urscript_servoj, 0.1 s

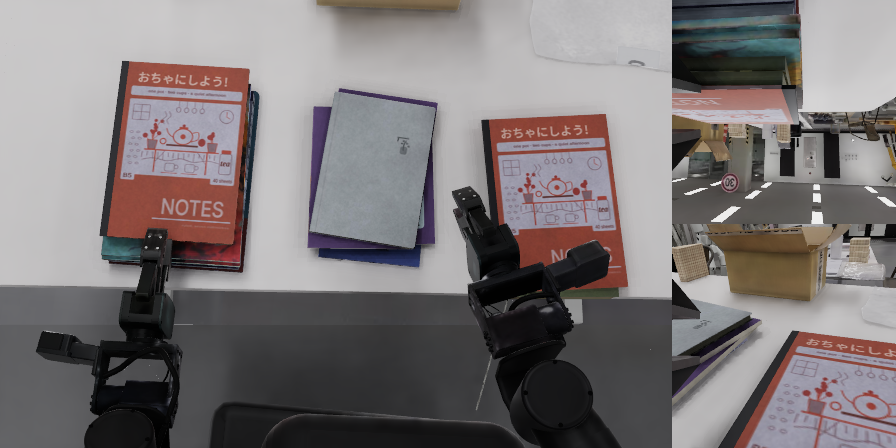R joints 11 -24 30 -103 -105 -11 -18, 416 -118 87, 81 32 -50, -46 -19 -87, 29. L joints 23 43 -39 -105 134 -41 -35, 328 284 89, 99 3 -16, 16 0 99, 28. Camera 138 31 1152, 22 2 -98, 9 -100 0
servoj([0.1938, -0.4207, 0.5177, -1.7969, -1.8341, -0.2005, -0.3057]) # right
rq_move(187) # right
servoj([0.3962, 0.7460, -0.6865, -1.8260, 2.3461, -0.7113, -0.6040]) # left
rq_move(188) # left

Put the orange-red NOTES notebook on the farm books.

rq_move(188) # right
servoj([0.3949, 0.7467, -0.6869, -1.8244, 2.3492, -0.7106, -0.5970]) # left
rq_move(187) # left
